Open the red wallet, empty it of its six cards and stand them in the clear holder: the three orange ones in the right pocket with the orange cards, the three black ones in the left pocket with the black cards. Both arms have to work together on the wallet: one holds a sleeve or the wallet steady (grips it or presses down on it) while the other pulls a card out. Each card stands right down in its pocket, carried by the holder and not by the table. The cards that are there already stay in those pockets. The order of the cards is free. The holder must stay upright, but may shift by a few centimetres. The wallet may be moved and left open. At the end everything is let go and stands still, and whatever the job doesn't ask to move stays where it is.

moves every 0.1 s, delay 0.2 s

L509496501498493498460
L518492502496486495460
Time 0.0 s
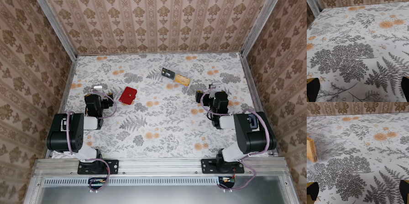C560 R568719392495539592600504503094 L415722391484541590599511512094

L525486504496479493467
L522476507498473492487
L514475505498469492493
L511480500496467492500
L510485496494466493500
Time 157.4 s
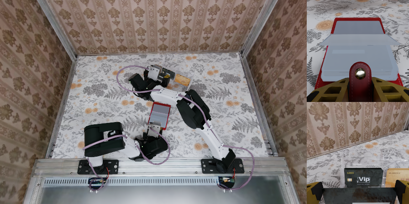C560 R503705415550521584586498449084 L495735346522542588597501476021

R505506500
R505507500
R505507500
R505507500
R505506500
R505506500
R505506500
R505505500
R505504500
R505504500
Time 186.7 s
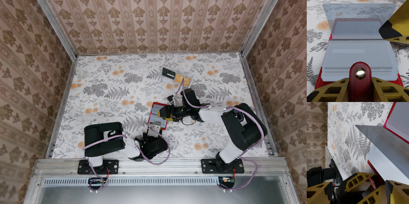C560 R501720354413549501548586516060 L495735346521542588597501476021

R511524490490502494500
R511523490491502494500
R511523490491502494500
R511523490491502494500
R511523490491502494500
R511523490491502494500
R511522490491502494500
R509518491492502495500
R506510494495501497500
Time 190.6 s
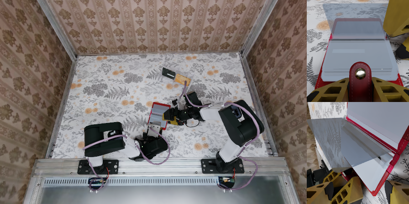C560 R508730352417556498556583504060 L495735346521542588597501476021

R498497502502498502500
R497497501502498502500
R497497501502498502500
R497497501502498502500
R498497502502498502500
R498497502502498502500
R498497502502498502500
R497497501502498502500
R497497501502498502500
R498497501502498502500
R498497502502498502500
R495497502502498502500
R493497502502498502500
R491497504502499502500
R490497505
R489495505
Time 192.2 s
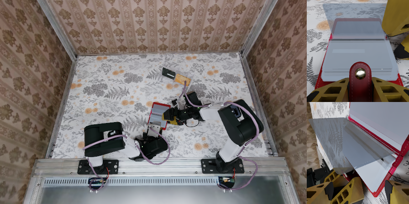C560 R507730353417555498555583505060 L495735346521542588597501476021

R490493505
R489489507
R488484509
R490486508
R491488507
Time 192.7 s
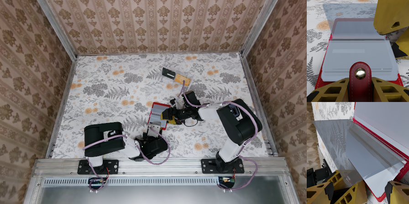C560 R505729353416555497554584506060 L495735346521542588597501476021

R492488506503499502500
R492488506503499502500
R492488506503499502500
R492488506504499502500
R492488505504499503500
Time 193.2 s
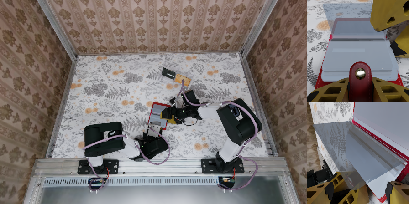C560 R505729354417556497556583504060 L495735346521542588597501476021

R492488505504499503500
R492488505504499503500
R492488505504499503500
R492488505504499503500
R492488505504499503500
R492488505504499503500
R492488506504499503500
R492488505504499503500
R493488505504499503500
R493488505505498504500
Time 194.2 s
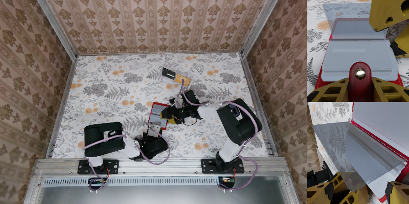C560 R505729354418557497557582502060 L495735346521542588597501476021

R493488505505498504500
R493488505505498504500
R494485505505498504500
R495482506505498504500
R495483505505498504500
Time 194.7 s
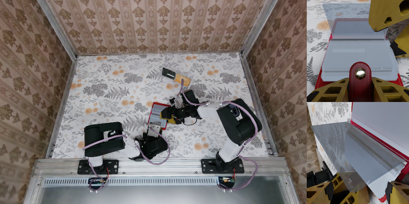C560 R505729354418557497557582502060 L495735346521542588597501476021

R495483505506498505500
R495484504506498505500
R495483504506498505500
R495483504506498505500
R495484504506498505500
R495484504506498505500
R495484504506498505500
R495483504506498505500
R495484504506498505500
R495484504506498505500
R495485504506498505500
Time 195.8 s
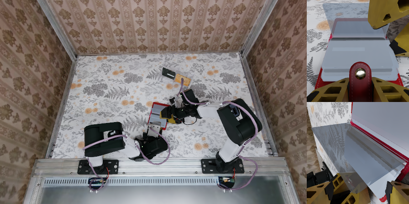C560 R505728354419558497558581501060 L495735346521542588597501476021

R495485504505497505500
R495485504505497505500
R495485504506498505500
R495485504506498505500
R495485504506498505500
R495485504506497505500
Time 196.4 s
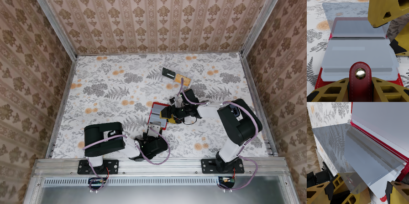C560 R505728354419558497558581501060 L495735346521542588597501476021

R495485504506497505500
R495486504506498505500
R495486504506497505500
R497480505506497505500
R498475507506498505500
R498476507506498506500
R498479507506498506500
R497483505506497505500
R497485504505497505500
R497485504505497505500
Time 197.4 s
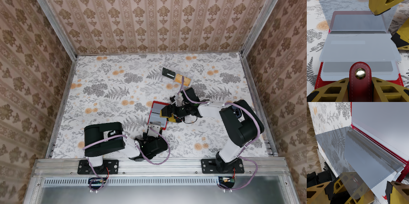C560 R505726355419558497558581501060 L495735346521542588597501476021

R497485504505497505500
R497486504505497505500
R497486504505497505500
R497486504506497506500
R497486504506497506500
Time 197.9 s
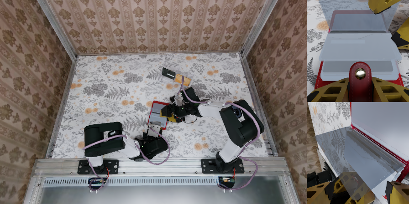C560 R505725355419558497558581501060 L495735346521542588597501476021

R497486504506497506500
R497486504506497506500
R497486504505497506500
R497486504505497505500
R497488503504498505500
R496490503504498504500
R496490502504498504500
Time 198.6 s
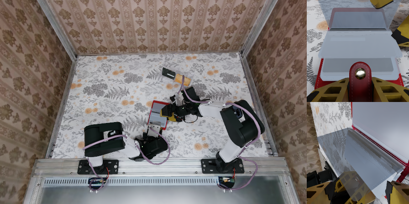C560 R505725355418557497557582503060 L495735346521542588597501476021

R496490502504498504500
R496490502503498504500
R496490502503498504500
R496490502504498504500
R496490502503498504500
R496490502503498504500
R496490502503498504500
R496490502504498504500
R497495502503498504500
R497499502503498504500
R498504502503498504500
R498508501503498503500
R498510501503499503500
R499513501503499502500
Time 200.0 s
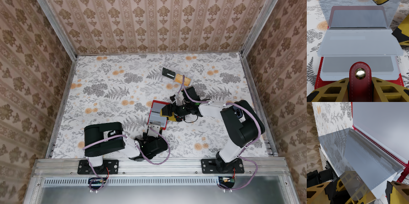C560 R505724355417556497556583504060 L495735346521541589597501477021

R500515500 L502500499
R500516499 L502500499
R503515498 L502500499
R506513498 L502500500
R507513497 L502500500
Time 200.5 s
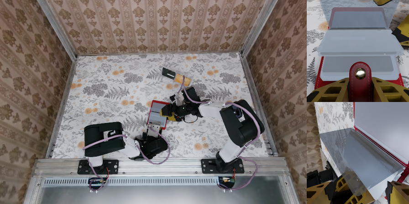C560 R505724356416555498555584505060 L495735347520541589597501477021

R510513496 L502500499
R512514494 L502500499
R513515493 L502500499
R511516492497500498500 L502500500
R510516491496501497500 L502500500
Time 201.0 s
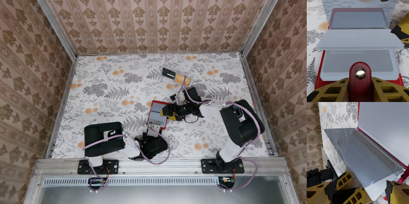C560 R505724356415552498552585510060 L495735347520541589597501477021

R510517490495501496500 L502500500
R511520489493502495500 L502500499
R512522488492503494500 L502500499
R513522488491503494500 L502500499
R513523487491503493500
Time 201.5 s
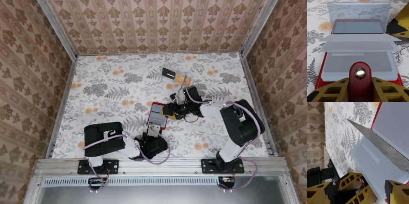C560 R505722357413549499549586515060 L495735347520541589597502477021

R513524487490503493500
R513524487490503493500 L502500500
R514524487490503493500 L502500499
R513524487490503492500 L502500499
R514525487490503492500 L502500499
R514525487490503492500
R500500500500500500500
hold
R501502500 L502500500
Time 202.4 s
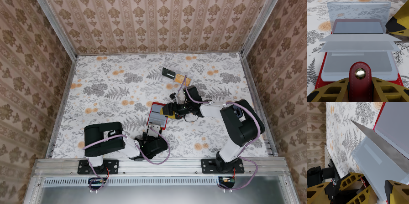C560 R504721357412548499547587516060 L495735347520541589597502477021

R505508498497502497500
R507513496495502495500 L502500500
R508514495494503495500 L502500499
R508515495494503495500 L502500499
R509515495493503494500 L502500499
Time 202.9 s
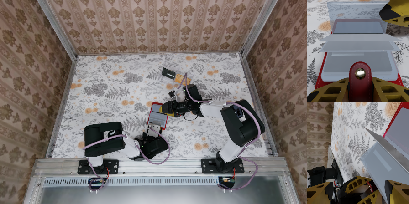C560 R503718359410544500543588522060 L495735347520541589597502477021

R509516494493503494500
R509516494493503494500
R514518490489505491500 L502500500
R518519486485506488500
R523522482481508485500 L502500500
R527526479478509482500 L502500499
R524531478480509483500 L502500499
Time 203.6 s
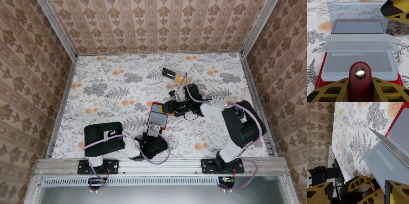C560 R503716358410545499543588521060 L495735347520541589597502477021

R521535476483508485500 L502500499
R519538475485507486500 L502500500
R519542472485507487500
R513540477486507488500 L502500499
R507535483488506489500 L502500499
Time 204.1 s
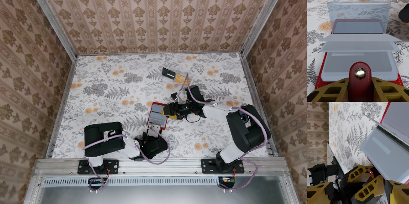C560 R506717354413549498548586514060 L495735347520541589597502477021

R503530491490506490500 L502500499
R502530494490507490500 L502500500
R502532495490507489500 L502500500
R502533496489507488500
R505534497489507488500 L502500499
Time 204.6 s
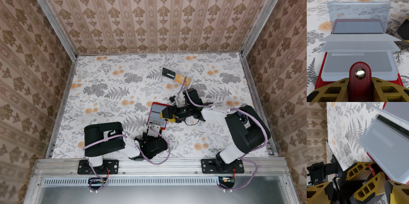C560 R503719351413549497548587513060 L495735347520541589597502477021

R507535499489507488500 L502500499
R508536500490507489500 L502500499
R509537500490507489500
R509538499490507489500 L502500500
R510535497490507489500
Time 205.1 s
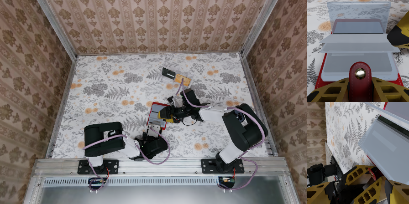C560 R501720351413550497549586512060 L495735347520541589597502477021

R510533496490506489500 L502500499
R511532495490506489500 L502500499
R511532495490506489500 L502500499
R511532495490506489500
R511532495490506489500
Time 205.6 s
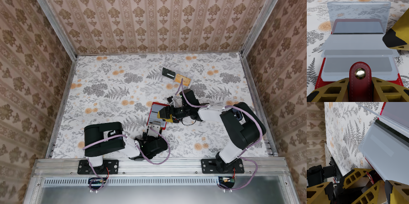C560 R501721352413550497549586512060 L495735347520541589597502477021

R512533494489506489500
R512533494489506489500
R512533494489506489500
R512533494489506489500
R512533494489506489500 L502500500
R511529494490506490500
R510521493493504492500
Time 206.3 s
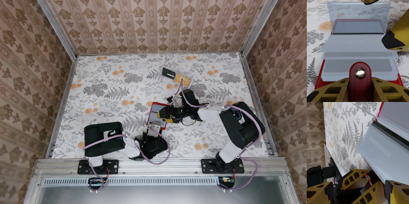C560 R501723353414551497550586511060 L495735347520541589597502477021

R508515492494503494500 L502500499
R507513491495502495500 L502500499
R507512491495501495500 L502500499
R507512491495501496500
R507512491495501496500 L502500500
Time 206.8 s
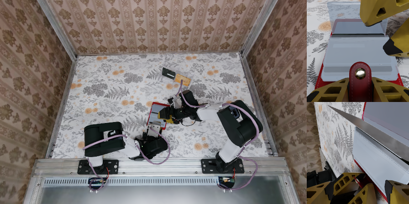C560 R502726353416554499554584506060 L495735347520541589597502477021

R507512490495501496500
R507512491495501496500 L502500499
R507512490495501496500 L502500499
R507512491495501496500 L502500499
R507512491495500496500
R507512491495500496500 L502500500
R506506495495501496515
R506501499495501496515 L502500499
R506497503495501495509 L502500499
R507495508496502494500 L502500499
R505488516497501495511 L502500500
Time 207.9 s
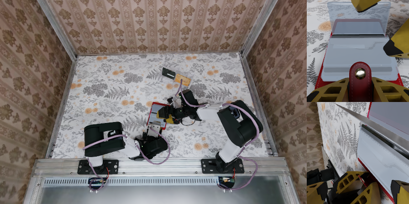C560 R501725353415553497553585506074 L495735347520541589597502477021

R504482523498501496510
R508489528499500497505
R512501525497500496500 L502500499
R515516520495499496500 L502500499
R514522517495498497500 L502500499
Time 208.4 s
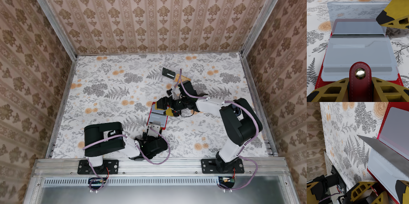C560 R501718363417555500555583505085 L495735347520541589597503477021

R510521511497497499500
R508517506498497500500
R506514503498497501500
R505512505499497502500
R503504503499499496509
